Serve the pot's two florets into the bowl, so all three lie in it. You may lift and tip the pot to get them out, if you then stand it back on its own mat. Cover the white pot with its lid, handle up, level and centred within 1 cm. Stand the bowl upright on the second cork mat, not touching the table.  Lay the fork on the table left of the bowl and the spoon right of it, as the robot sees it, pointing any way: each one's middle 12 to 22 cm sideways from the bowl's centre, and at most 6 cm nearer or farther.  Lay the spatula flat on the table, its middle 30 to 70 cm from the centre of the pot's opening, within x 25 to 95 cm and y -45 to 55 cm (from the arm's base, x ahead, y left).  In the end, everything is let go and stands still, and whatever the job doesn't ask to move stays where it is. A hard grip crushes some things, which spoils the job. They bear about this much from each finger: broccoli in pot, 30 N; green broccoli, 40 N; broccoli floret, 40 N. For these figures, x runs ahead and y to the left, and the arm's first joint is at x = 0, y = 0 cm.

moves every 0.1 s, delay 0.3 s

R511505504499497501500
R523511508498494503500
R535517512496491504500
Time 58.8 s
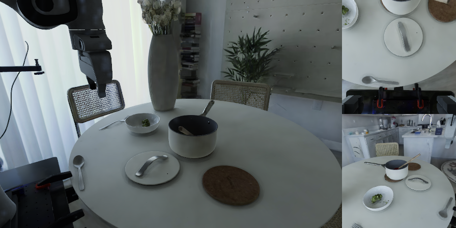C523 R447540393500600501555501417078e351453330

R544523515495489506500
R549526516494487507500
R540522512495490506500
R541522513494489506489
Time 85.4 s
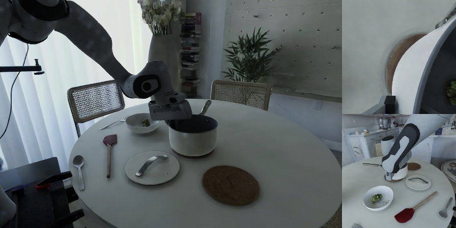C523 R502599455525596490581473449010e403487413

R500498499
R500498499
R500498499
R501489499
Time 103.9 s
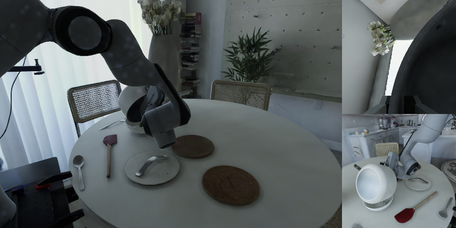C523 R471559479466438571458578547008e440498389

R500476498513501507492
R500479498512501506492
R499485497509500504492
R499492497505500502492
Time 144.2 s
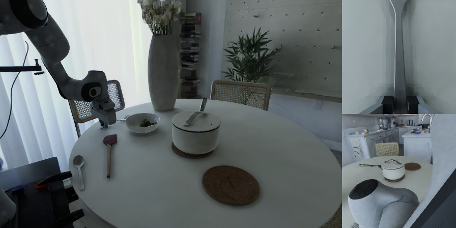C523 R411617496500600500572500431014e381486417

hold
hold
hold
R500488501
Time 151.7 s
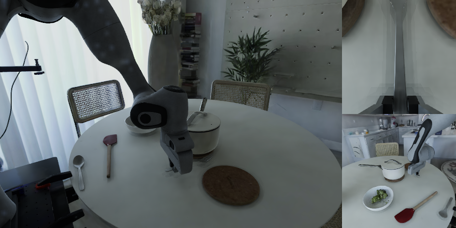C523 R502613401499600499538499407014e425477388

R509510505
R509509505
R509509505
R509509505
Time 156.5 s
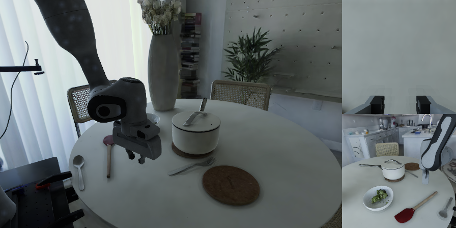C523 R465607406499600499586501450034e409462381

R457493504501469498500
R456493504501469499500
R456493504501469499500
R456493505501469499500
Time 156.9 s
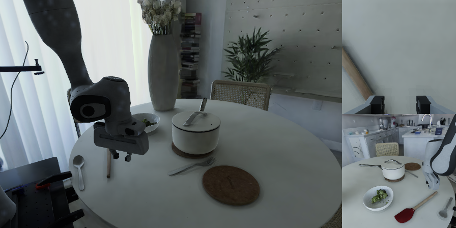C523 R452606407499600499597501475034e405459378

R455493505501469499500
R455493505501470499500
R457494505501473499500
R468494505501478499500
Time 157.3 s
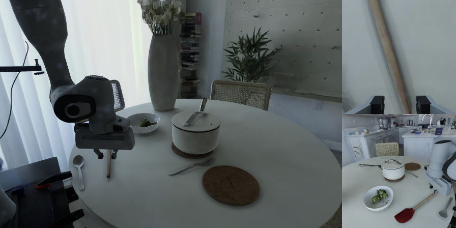C523 R438605408498600499600502503034e400456376

R473495505502482499500
R479495505502484499500
R481496505502486499500
R484496504501487499500
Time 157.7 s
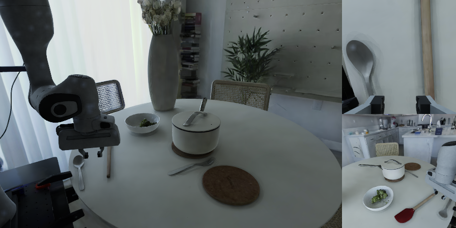C523 R426604409498600499597502523034e396454375

R489496504501490499500
R491496505501491498500
R493497505501492498500
R493497505501492499500
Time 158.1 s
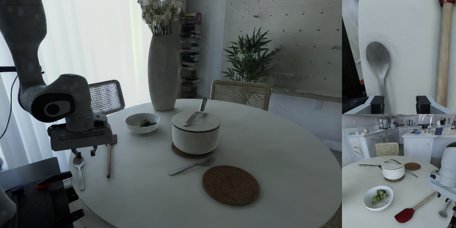C523 R421604409498600499595502532034e394453374

R492497505501493499500
R491497505501493499500
R493497505501494499500
R495498505501495499500
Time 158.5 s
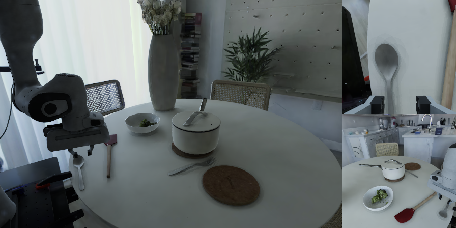C523 R418604410499600499593502537034e392453374

R498498505502496499500
R500498505502497499500
R501498504501497499500
R502498504
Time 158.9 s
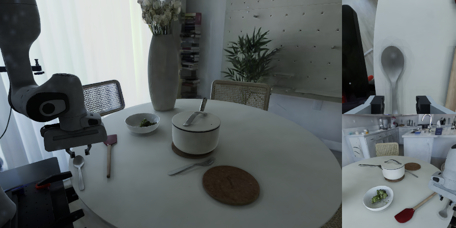C523 R416604410499600499592501540034e391453374

R502498503
R502499503
R501499502
hold
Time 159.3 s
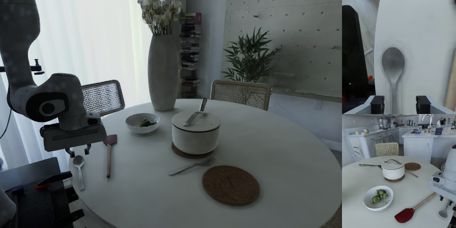C523 R416603410500600499591501542034e391453373

hold
hold
hold
R498508499
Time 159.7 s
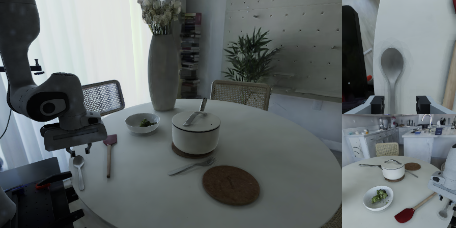C523 R417603411500600500590500543034e391452373

R497515496500499500500
R496523493
R495529490
R496530489499499501500
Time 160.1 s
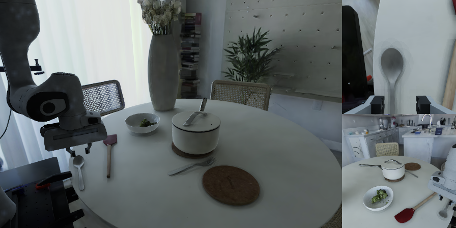C523 R416603411500600500590500543034e392453375

R497525491
R498522494
R499519497
R500518498
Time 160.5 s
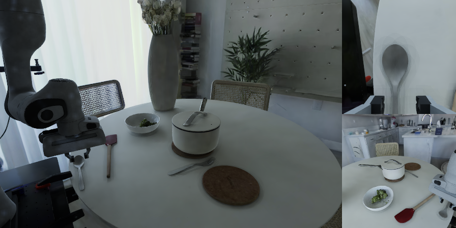C523 R415609408501600500590499543034e395456380

R500515499
R501515500
R501514500
R501514501
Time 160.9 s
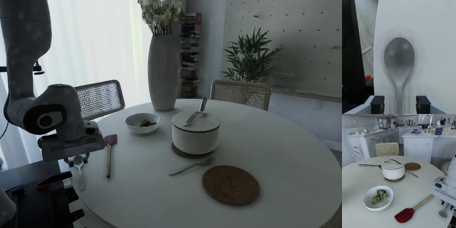C523 R415612407501600500590499543034e399459385

R500513501
R500513501
R500513500
R500511500
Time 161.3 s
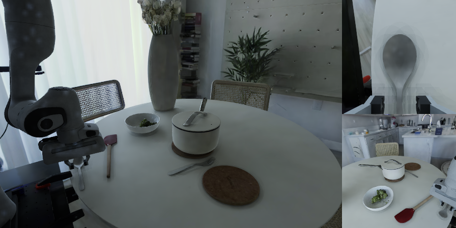C523 R415614407501600500590499543034e400461387

R500510500
R500508501
R500507501
R500507501
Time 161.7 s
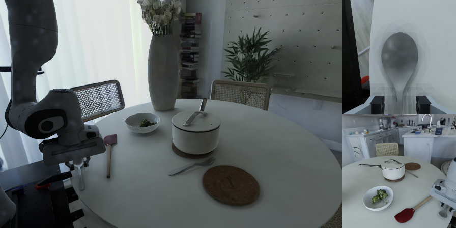C523 R415615407501600499590499544034e401462388

R500507500
R501506500
R501505499
R501503500
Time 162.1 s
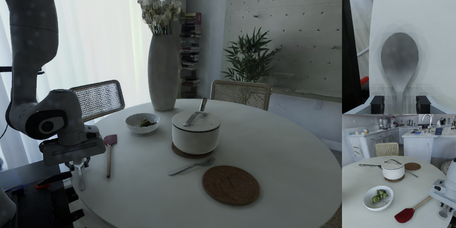C523 R414616408501600500590500543034e402463389

hold
hold
hold
hold
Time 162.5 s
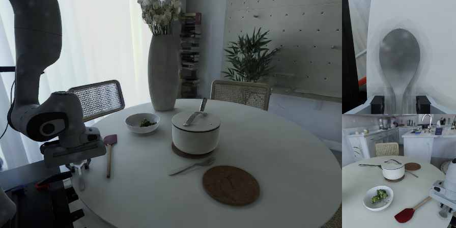C523 R415618407500600500590500544034e404464390

R500498499
R500498499
R500498499
R500498499
R500498499
R500498499500500500465
R500498499500500500465
R500498499500500500481
R500498499500500500488
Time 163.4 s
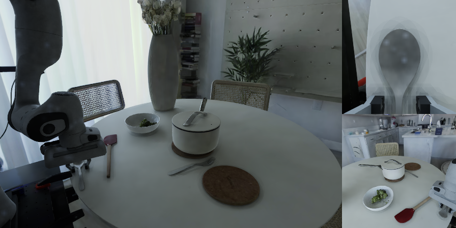C523 R415618408500600500590500544018e404464390

R500498499500500500488
R500498499500500500488
hold
hold
hold
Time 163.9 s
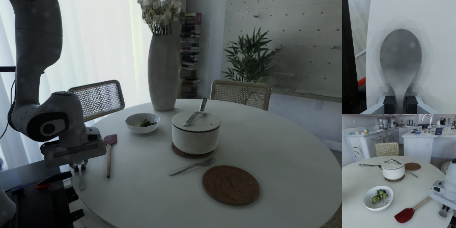C523 R415617408500600500590500544011e404464390

hold
hold
hold
R505490500
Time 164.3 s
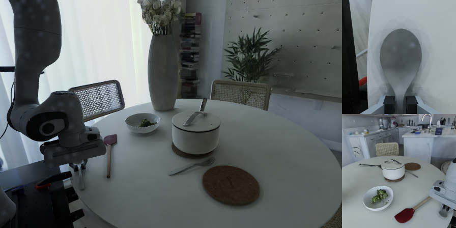C523 R415617407500600500590500544011e403463388

R510479500
R522474495500496500490
R533471490500493500490
R529477489500494500490
R533481485500493500490
R534485484499492500490
R530488485499492501490
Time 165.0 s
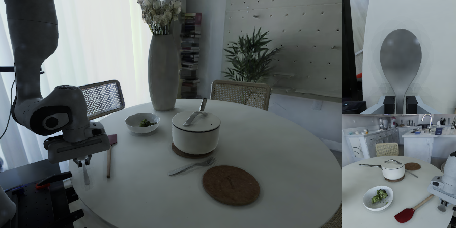C523 R422610406500600500588500548011e402458380

R535489485499491501490
R539489486499490501490
R538491489500490500490
R540491488500489500490
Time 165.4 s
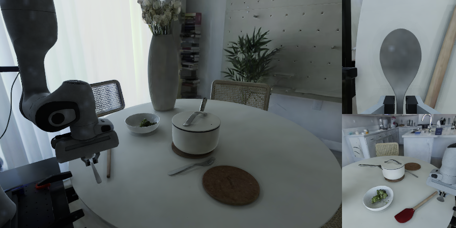C523 R431606401500600500584500555012e402455372

R541492488499488501490
R538493489499488501490
R541493489499488501490
R542494489499487501490
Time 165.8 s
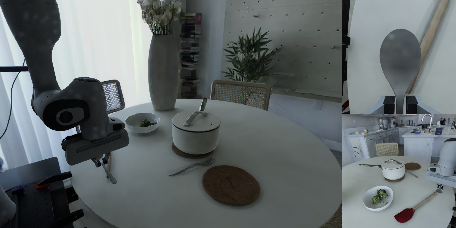C523 R443603395500600501577499563012e404454366

R543494488499487501490
R545495488500486501490
R546497488500486501490
R546499488500486502490
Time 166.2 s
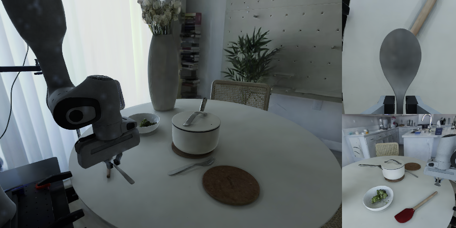C523 R455601390501600500569499572012e406454361

R535502493500490502490
R535505494500489502490
R537507494500488502490
R543507492500487503490
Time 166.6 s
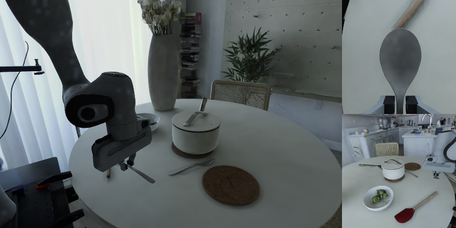C523 R467597383502600500559499581012e408454358

R536508495500490503490
R539509494500489503490
R540510494500488502490
R545511492500486502490
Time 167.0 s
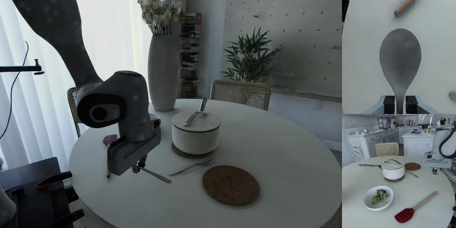C523 R477596379502600500549499587012e412455356

R537511495500489502490
R539513494500489502490
R541513493500488503490
R546514492500486503490
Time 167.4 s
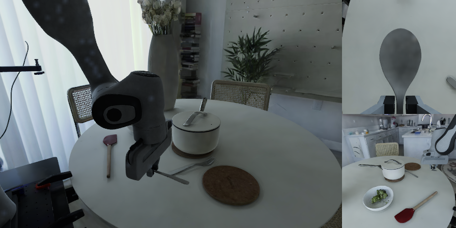C523 R488596374502600500539500592012e416458354

R539513495500489502490
R540515494500489502490e532523488
R542517494501488502490e533525487
R546517492501487503490
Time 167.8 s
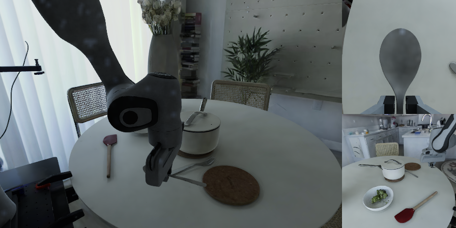C523 R498596369501600499528500596012e422461352

R539516495501490502490
R541518495501490502490
R543519495501489502490
R547520494501487502490
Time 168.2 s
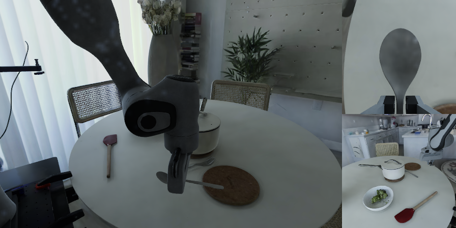C523 R509597364501600499517501599012e427465348

R539519496501490502490
R541520495501490502490
R543521495501489502490
R547521494501488502490
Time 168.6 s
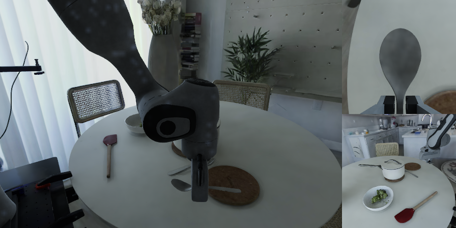C523 R519599359501600499506501600012e433470346

R551523492501488502490
R552525491501488502490
R546525494501490502490
R546526495501490502490
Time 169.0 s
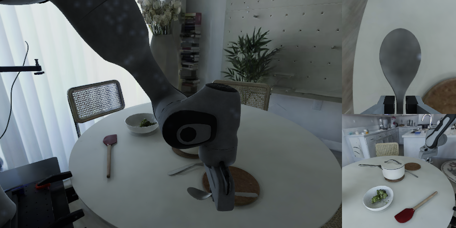C523 R530600354501600499495501600012e439476343

R546526496501490502490
R537523500501492502490
R536524500502493502490
R532525500502494502490
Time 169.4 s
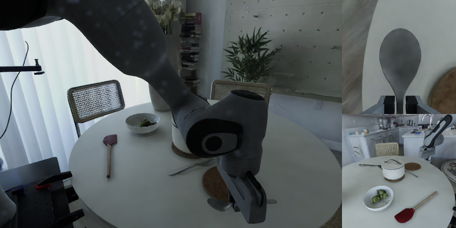C523 R541603349501600498485502599012e445484340

R530524501502494501490
R525526503501496501490
R520528505501498501490
R516528507
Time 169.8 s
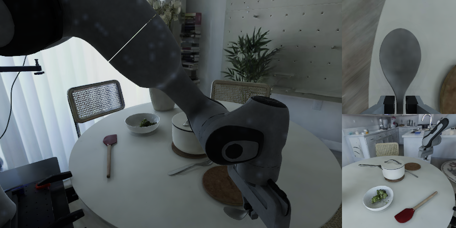C523 R550605345500600499478501598012e449492339

R513526508
R510524509
R507523510
R505521510
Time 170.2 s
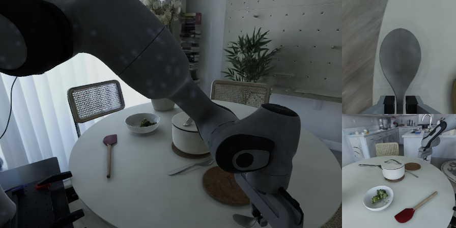C523 R554609344501600499477501597012e451497338

R504521511
R504520511
R504520511
R504519511
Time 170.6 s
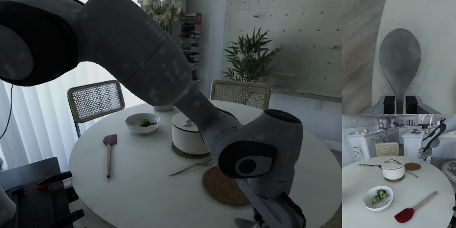C523 R554612344500600499477501597012e452500338

R504517511
R504516511
R504515511
R503515511
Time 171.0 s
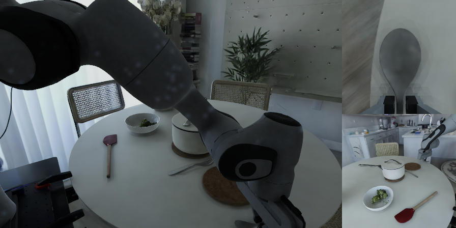C523 R554613343500600499477501597012e453501338

R503513510
R502510508
R502505504
hold
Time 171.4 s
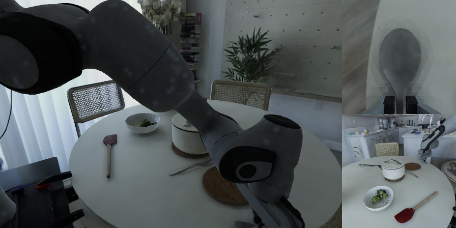C523 R555616345500600500476500597012e453503338

R500497499
R499497499
R498498499
R498498499
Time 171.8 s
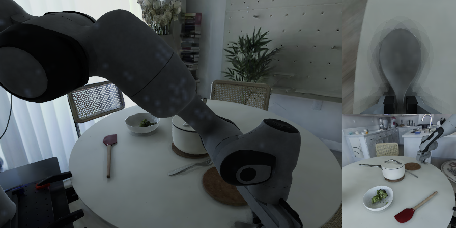C523 R556617347500600500476500597012e454505339

R498498499
R498498499
R498498499
R498498499
R498498499
R498498499500500500522
R498498499500499500522
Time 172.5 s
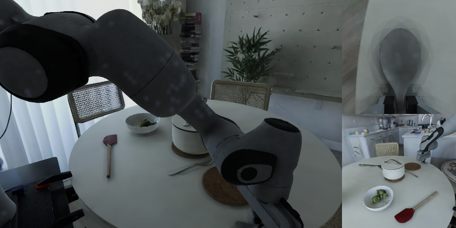C523 R556617346500600500477500597012e454505339

R498499500500499500521
R497500500
R497500500
R498501500
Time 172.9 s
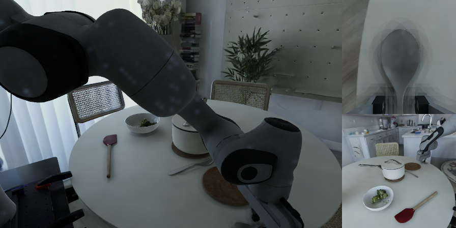C523 R556617346500600500476500597034e454505339

hold
hold
hold
hold
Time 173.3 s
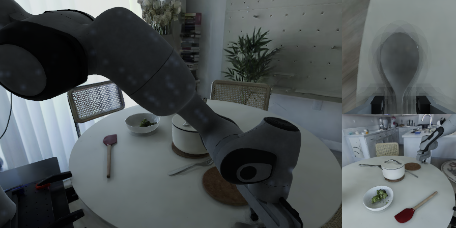C523 R555617346499600499476500597034e454504339

hold
R498489503
R494479506
R483475515501500500500
R473474523502501500500
R475482521
R470487524503503500500
R467491525503503500500
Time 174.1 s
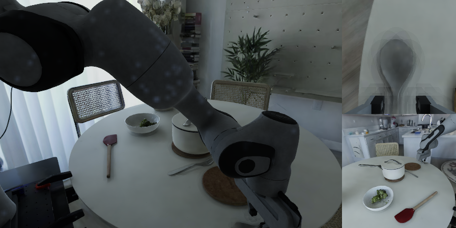C523 R553611349499600500475500597034e452499339

R473494520503503500500
R470494523503504500500
R468493526504504500500
R473494523503504500500
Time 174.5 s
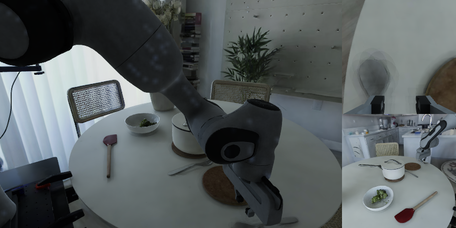C523 R545608356498600501475498597034e449491340

R470493526504505500500
R468493528504505500500
R469493527504505499500
R467493530504505499500
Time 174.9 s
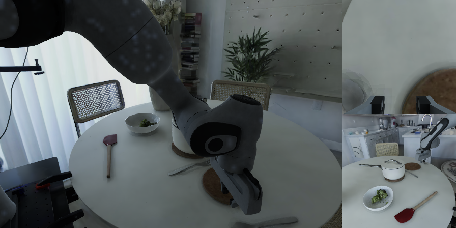C523 R537607363497600503475497597034e446486341

R465493531504505500500
R466493531504506500500
R465493533505506500500
R466493534505506500500
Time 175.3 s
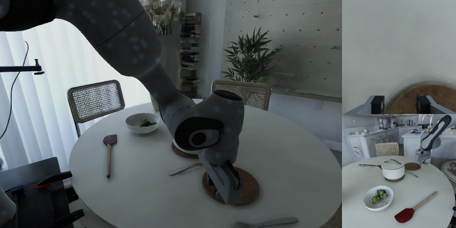C523 R527606371497600506476494597034e442481343

R467493534504506500500
R467493535504506500500
R468493536504506499500
R472493532504505499500
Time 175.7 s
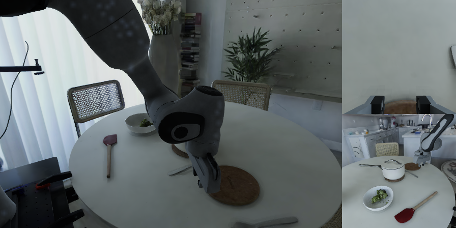C523 R517605380496599510478490597034e439476345

R473493533504505499500
R473493534505506500500
R480494529504506500500
R479494531504506500500
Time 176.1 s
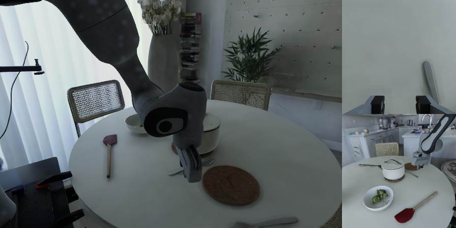C523 R507604390496599513480487597034e436472348

R479494534504506499500
R484495528504506499500
R482494531504505499500
R481494534504506500500
